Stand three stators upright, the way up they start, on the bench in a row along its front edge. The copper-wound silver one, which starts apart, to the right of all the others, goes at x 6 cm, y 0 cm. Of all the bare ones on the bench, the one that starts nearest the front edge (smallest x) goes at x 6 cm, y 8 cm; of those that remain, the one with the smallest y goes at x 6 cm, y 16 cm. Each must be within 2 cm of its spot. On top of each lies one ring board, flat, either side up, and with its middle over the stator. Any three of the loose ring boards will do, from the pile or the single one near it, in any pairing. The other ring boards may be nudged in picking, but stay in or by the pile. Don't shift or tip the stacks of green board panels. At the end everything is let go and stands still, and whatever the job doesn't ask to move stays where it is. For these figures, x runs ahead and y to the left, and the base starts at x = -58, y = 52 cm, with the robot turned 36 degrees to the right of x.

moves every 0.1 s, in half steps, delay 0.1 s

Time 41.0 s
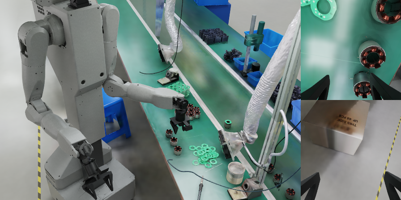C534 R450790483548559435430482431089e351758600 L547810616500600500412500452055e445754651 E500551

L546490453499492499500e539472435
L554494457500488500500e542464425
L533500468500492503500
L529498454497494500500
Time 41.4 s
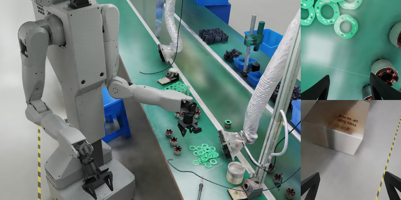C534 R450790483548559435430482431089e351758600 L556809609500600500415500448055e453749640 E500551

L538508462499490499500
L536528473501488501500
Re500498500 L518516484500494503500e521476468
L507498487
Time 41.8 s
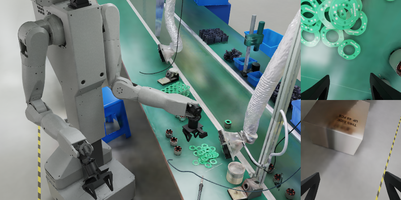C534 R450790483548559435430482431089e351758600 L563812604500600500419500442055e459745634 E500551

L497494492
L494500500
L496502504
L496502504
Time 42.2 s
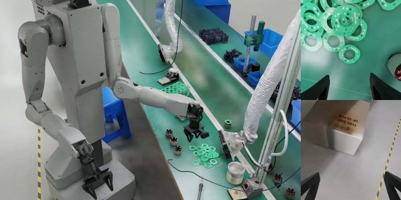C534 R450790483548559435430482431089e351758600 L562811602500600499418500442055e460744632 E500551

L497502503
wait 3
L501520499
L503542497
L500550494500502500500
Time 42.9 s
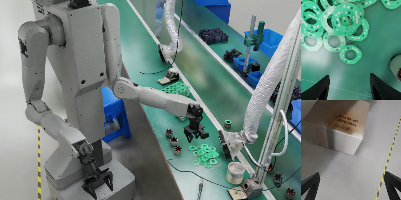C534 R450790483548559435430482431089e351758600 L562816602501600499419500442055e460744632 E500551

L501546493
L503534494
L504524496499502499500e508488486
L504516498e505488486
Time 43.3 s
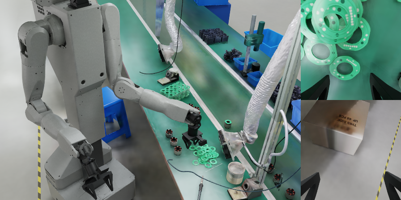C534 R450790483548559435430482431089e351758600 L561826603500600500418500443055e461743632 E500551

L503510497
L501506493
L498506493
L500504494
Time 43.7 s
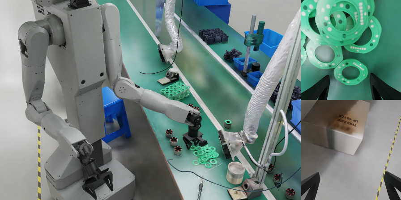C534 R450790483548559435430482431089e351758600 L562827604501600500418501443055e462743631 E500551

L498506496
L500504494500502500479
L500504494500502500479
L503502500500504497490
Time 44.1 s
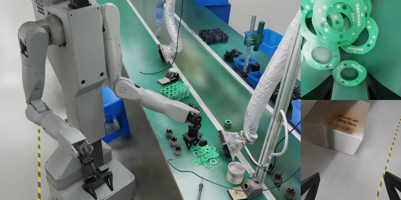C534 R450790483548559435430482431089e351758600 L562827603500600500418500442041e462742631 E500551

L501500499499504499493
L500502497500502500493e501492493
L501502499500500500493e502492491
Re500498500 Le500500506
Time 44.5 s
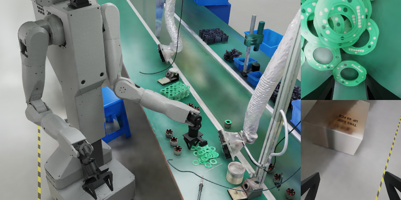C534 R450790483548559435430482431089e351758600 L562827603500600499418500443041e462742631 E500551

L500490497
L496482502
L500456506500512500490
L504432504501526499490
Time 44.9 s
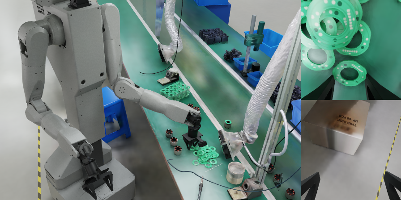C534 R450790483548559435430482431089e351758600 L561825602499600499415499447041e461743632 E500551

L506424503500532497490
L509430511500530497490
L512456511501516499490
L508486512
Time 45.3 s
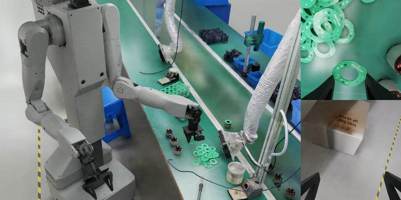C534 R450790483548559435430482431089e351758600 L562811601501600498406500466041e459745635 E500551

L503498506
L501496501
L501496501
L503494500
L503496500
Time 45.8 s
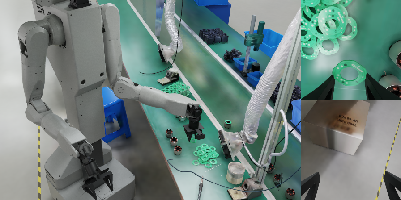C534 R450790483548559435430482431089e351758600 L562812602501600499406501466041e459746636 E500551

L501496501
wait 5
L485496505500512500490
L469496510500522500490
L451498520501532499490
L442502528501536499490e458536578
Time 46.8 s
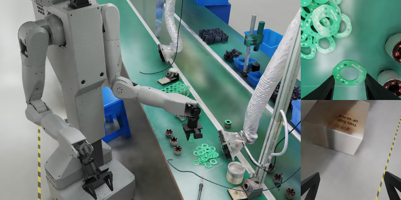C534 R450790483548559435430482431089e351758600 L558810604501600499403501478041e456749641 E500551

L436504528501538501490e464538595
L442506536501538501490
L459504547504536498490
L457498529501536499490e486520585
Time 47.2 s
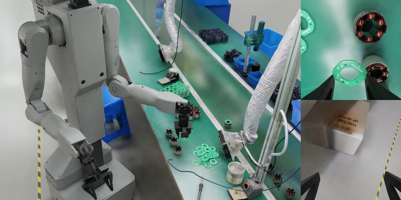C534 R450790483548559435430482431089e351758600 L547811609500600500400500504041e449754655 E500551

L455500513500536500490e496518589
L468502522501534499490
L490504532503520497490
L487508518500514500490
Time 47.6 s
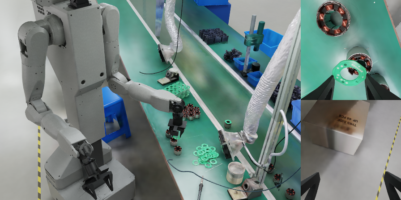C534 R450790483548559435430482431089e351758600 L540812612501600500403500526041e447757667 E500551

L483508503499514501490e507502542
L484504499500512500490e512502543
L499506510503506497490
L506512517
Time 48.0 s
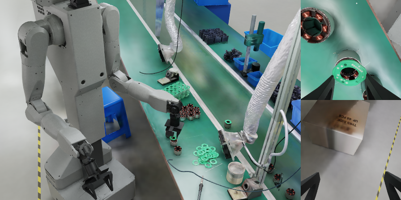C534 R450790483548559435430482431089e351758600 L537813611499600499406500533041e448758672 E500551

L499512504
L497510500e506498517
L496512499e509498519
L499508501
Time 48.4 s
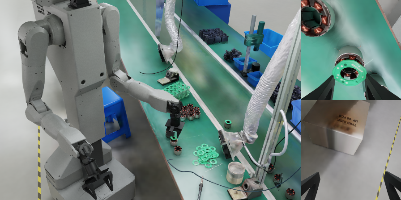C534 R450790483548559435430482431089e351758600 L536815610500600499406500534041e448758674 E500551

L503504506
hold
hold
hold
L501498501499500499515
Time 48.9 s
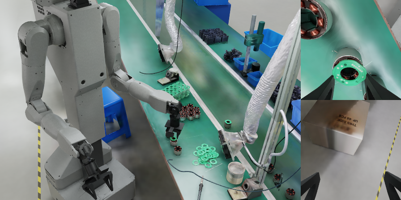C534 R450790483548559435430482431089e351758600 L536815611500600499406500534041e449758675 E500551

L501498501499500499515
L500496500500500500511
L500494500
L507472495
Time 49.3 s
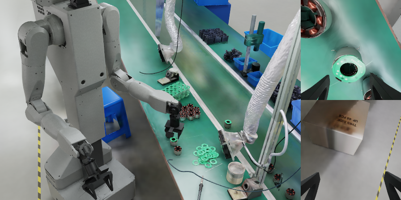C534 R450790483548559435430482431089e351758600 L536816612500600499406501533054e450758676 E500551

L510452493e525496512
L536456476499496499500e542492496
L562468462497494494500
L569476455497492494500
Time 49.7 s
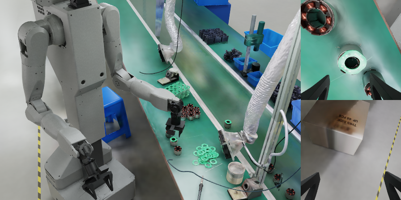C534 R450790483548559435430482431089e351758600 L541810609500600500405500531054e455757675 E500551

L563484452497490494500
L563490452500488494500
L558492461500490494500e548482463
L558490455497488494500e548480463
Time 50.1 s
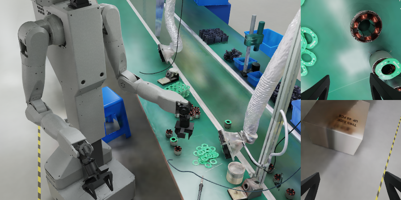C534 R450790483548559435430482431089e351758600 L553810601504600500403504524054e464754666 E500551

L561492455498486493500
L548492468500490494500
L548488463497490494500
L556492460495486493500
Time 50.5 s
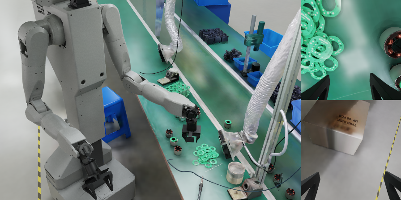C534 R450790483548559435430482431089e351758600 L563809595508600499402508516054e471750658 E500551

L551508460497482494500
L541508459497484494500
L523504469496492496500
L513512480497492497500
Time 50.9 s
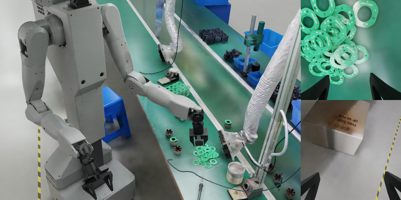C534 R450790483548559435430482431089e351758600 L572811589513599499401513505054e475747650 E500551

L509520487498490496500
L505522488497490497500
L501516487496494499500
L501510490
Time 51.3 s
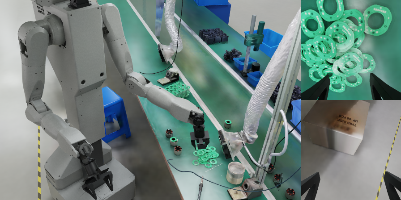C534 R450790483548559435430482431089e351758600 L573816588515599498401515499054e476746647 E500551

L502508491499496499500
L501506493
L498508493
L500508492
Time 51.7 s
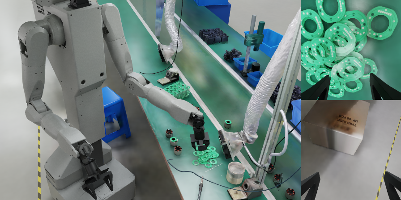C534 R450790483548559435430482431089e351758600 L574819588516599498401516497054e476745646 E500551

L501504493
L500498492
L500494492
L501494493
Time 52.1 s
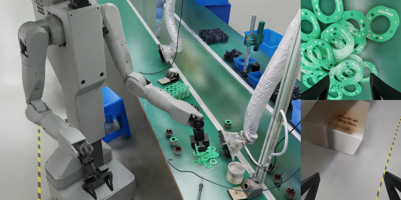C534 R450790483548559435430482431089e351758600 L573820588516599499401516497054e476745645 E500551

L500494494
L501494496
L500496497
L501496499
L501496499
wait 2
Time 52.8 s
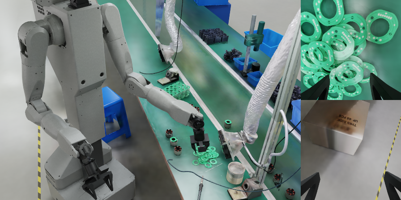C534 R450790483548559435430482431089e351758600 L574820587516599498401516496054e476745644 E500551

hold
L503504497499488499500
L507510495497478500500
L502512491496470502500
L501510490493466502500
L497508492493472502500
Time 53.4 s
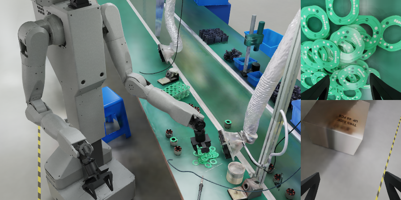C534 R450790483548559435430482431089e351758600 L576822587517598498404516476054e476743641 E500551

L494508492496480502500
L496508496499490501500
L496506496
L501502499e497490483
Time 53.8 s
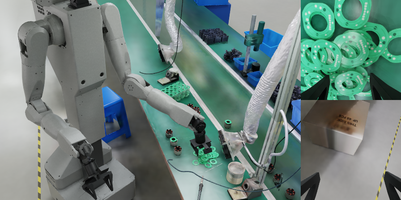C534 R450790483548559435430482431089e351758600 L575824586516599498407515467054e475742637 E500551

L503502500e497490483
L498498493501502499479
L495498490500502500479
L497498497500502500490
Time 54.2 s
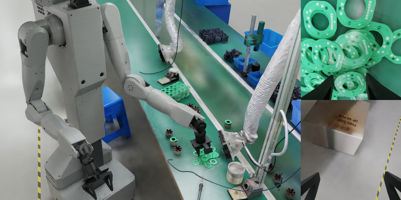C534 R450790483548559435430482431089e351758600 L575825586516599498407515466040e474741635 E500551

L500498503500500500494
L500498503500500500494
L499498501500500500494
L499490501500500500504
L500482500
L500464500503512508500
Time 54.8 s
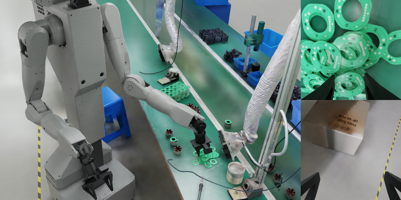C534 R450790483548559435430482431089e351758600 L575823586516599497407514467040e475741636 E500551

L499450501506522517500
L510442510505526518500
L523438516503524517500
L522458512503514508500
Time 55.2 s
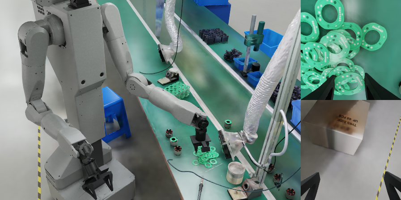C534 R450790483548559435430482431089e351758600 L572815586500600499401500484040e479740638 E500551

L517480505e510490493
L503496500e495494490
L490502493
L493502496
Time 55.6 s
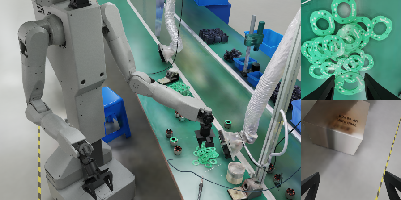C534 R450790483548559435430482431089e351758600 L576811586501600499401501486040e482739638 E500551

hold
hold
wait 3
L480496501500508500500
L462496503500518500500
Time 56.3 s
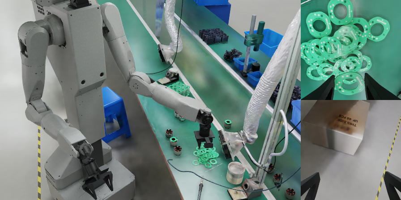C534 R450790483548559435430482431089e351758600 L575811586501600499401501488040e480741640 E500551

L437500507500524500500
L424502509500526500500
L442504509501518501500
L448502509501518501500
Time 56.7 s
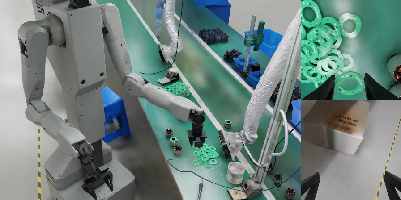C534 R450790483548559435430482431089e351758600 L562812586500600499400500504040e472746645 E500551

L445492506500526500500
L441488505500530497500e468526558
L438498511501530499500e476524562
L446504521501528501500
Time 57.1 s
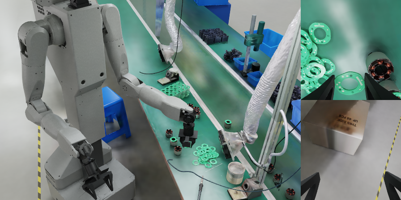C534 R450790483548559435430482431089e351758600 L549810584500600498403501525040e465751652 E500551

L461502524503524500500
L476498511501516499500
L479500502500510500500
L482498499500508500500e502502524
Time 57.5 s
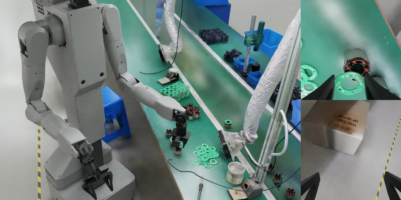C534 R450790483548559435430482431089e351758600 L543812588500600500407500536040e461754660 E500551

L480500501500508500500e502502527
L488508508
L499512513
L500510506
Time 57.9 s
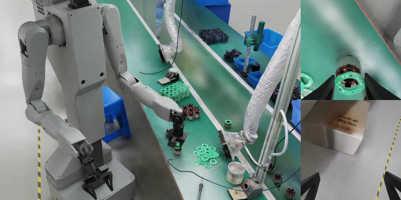C534 R450790483548559435430482431089e351758600 L539814587499600499409500540040e461754662 E500551

L499504501
L501506501
L501510501
L503508503
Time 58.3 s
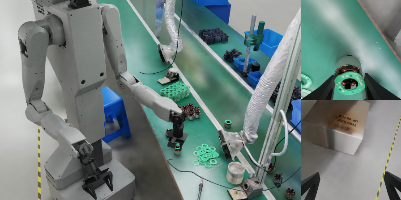C534 R450790483548559435430482431089e351758600 L540815588500600499408501540040e461754662 E500551

Le510498510
L503496500e510498510
L504496501
L507496504
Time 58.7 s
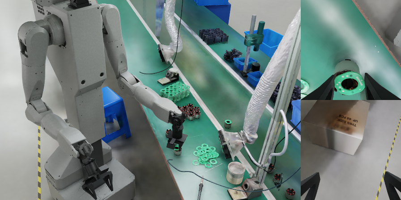C534 R450790483548559435430482431089e351758600 L538816587499600499409500541040e461754663 E500551

L506494503
L504496501
L503496500
hold
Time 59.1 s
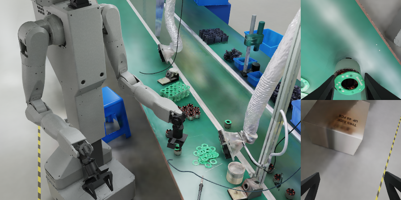C534 R450790483548559435430482431089e351758600 L539816588500600499408500540040e462754663 E500551

hold
L501496501500502500515
L500496500500500500515
L500496500500500500511
L499494499
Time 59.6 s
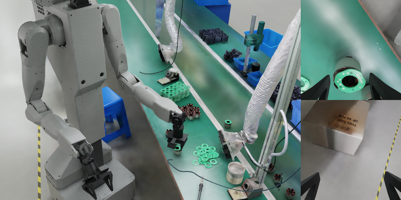C534 R450790483548559435430482431089e351758600 L539816588500600499408500540054e462754663 E500551

L503474497
L507454495
L533458479500504500500
L557470462499508499500e563476473
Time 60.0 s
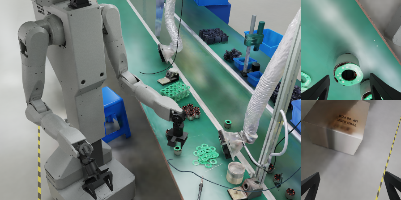C534 R450790483548559435430482431089e351758600 L541811587499600500409499541054e465753662 E500551

L558476461499510499500e563474473
L562482468500512497500
L567492466500514497500
L544498473500512500500
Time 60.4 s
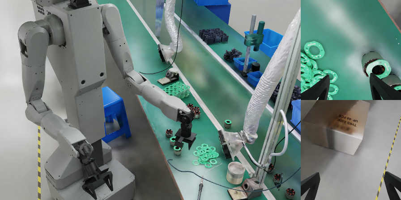C534 R450790483548559435430482431089e351758600 L553810580500600500413501548054e475749656 E500551

L543496469499514501500
L552498461499518501500
L551516465500518500500
L547514470499518499500
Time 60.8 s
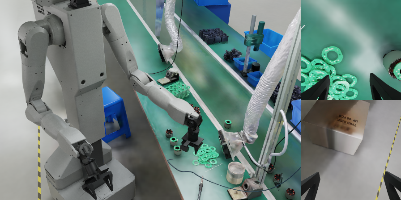C534 R450790483548559435430482431089e351758600 L562812574500600500419500558054e483743649 E500551

L525508482500512500500e533474482
L511516491501510501500
L510526501501510501500
L506526500500510503500
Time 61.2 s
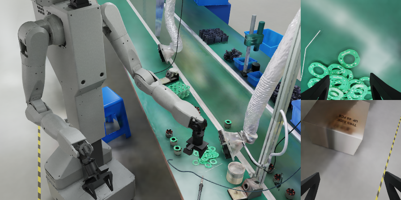C534 R450790483548559435430482431089e351758600 L566816571500600499424500565054e488739645 E500551

L504518498500508500500
L503510494499506499500
L501510496500506500500
L501508496
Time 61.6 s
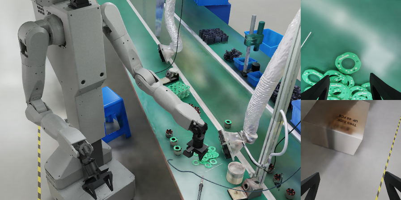C534 R450790483548559435430482431089e351758600 L566820571500600500427500569054e489738644 E500551

L500510497
L498510496
L497506497
hold
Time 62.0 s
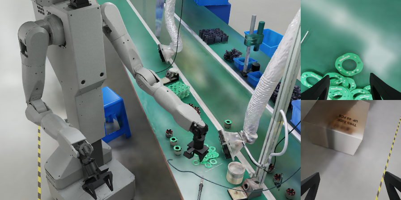C534 R450790483548559435430482431089e351758600 L567822572500600500427500569054e490737643 E500551

L500498494
L500496494
L498496496
L497498497
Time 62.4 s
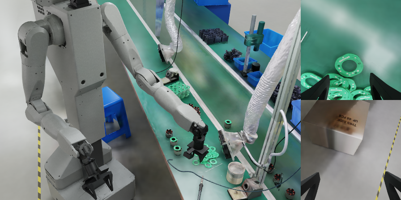C534 R450790483548559435430482431089e351758600 L567822572500600500428500569054e490737642 E500551

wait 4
L499508499
L496516496
L496518496
L497516497
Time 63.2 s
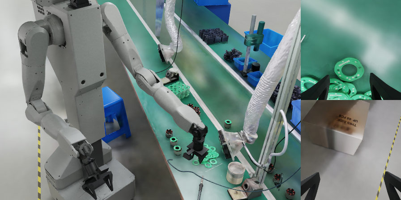C534 R450790483548559435430482431089e351758600 L566825571500600500428500569054e490736641 E500551

L501510499
L503508500
L503506500
L503508500
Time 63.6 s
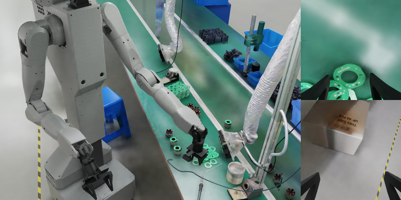C534 R450790483548559435430482431089e351758600 L567827571500600500428500569054e491735640 E500551

L501506501
L500506503
L499506504500500500479
L499506504500500500479
